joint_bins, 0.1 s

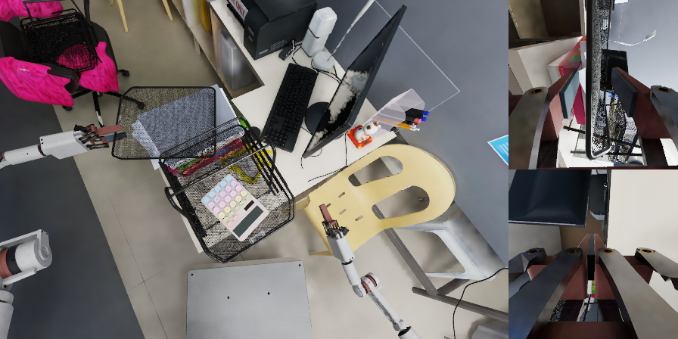R joints 84 -55 -120 -90 41 -32 79, 493 -278 15, 93 34 17, 16 6 -99, 0. L joints -147 -66 89 -16 -95 93 15, 769 420 122, 33 -93 -12, 4 -12 99, 39. Torso joints 400. Base. Head 20 38. Camera 415 58 796, 29 -11 -95, -7 -99 9

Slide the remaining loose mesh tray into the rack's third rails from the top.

126 129 131 122 130 132 126 0 128 128 125 129 125 130 128 104 120 128 128 128 128 128
